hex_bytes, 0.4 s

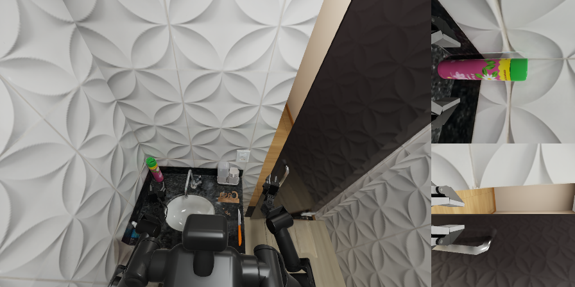R 351 961 532, 37 15 92, 93 -1 -37, 30. L -396 1051 534, -28 13 95, 96 -1 28, 78. Camera 1187, 0 76 65, 100 1 0

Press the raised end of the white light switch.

7399FF86564E82B84CA6D80080080080080080042C
